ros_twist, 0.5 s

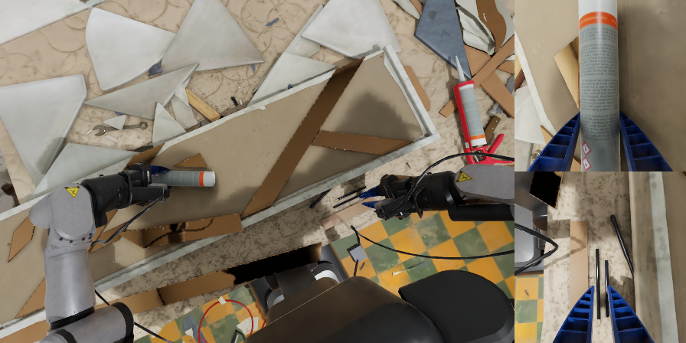R 131 -326 91, 11 46 -88, 99 -10 8, 17. L 495 186 93, 1 -49 -87, -83 47 -28, 47. Camera 313 -40 795, 9 -5 -100, -49 -87 0

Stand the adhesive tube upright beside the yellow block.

right_twist: {linear: {x: 0.000, y: 0.000, z: 0.000}, angular: {x: 0.00, y: 0.00, z: 0.00}}
right_gripper: {position: 0.016}
left_twist: {linear: {x: 0.011, y: -0.016, z: 0.067}, angular: {x: 0.03, y: -0.08, z: -0.06}}
left_gripper: {position: 0.002}
